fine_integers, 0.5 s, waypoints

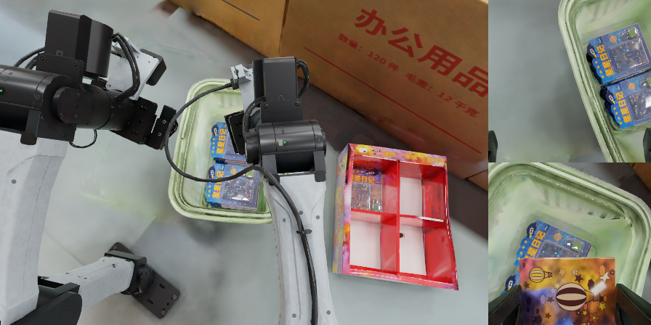R 380 147 261, 36 45 -82, 81 -59 3, 64. L 265 295 297, 45 7 -89, 18 -98 1, 98. Camera 148 2 783, 28 20 -94, 58 -81 0
37989,14661,26106,-24700,-12702,-8053,6381,26461,29531,29688,-30175,-2769,-7205,9820

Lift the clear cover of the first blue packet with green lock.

36835,-917,26106,-21385,-20640,-6435,5842,28092,22092,27688,-29941,-5133,-5804,8558
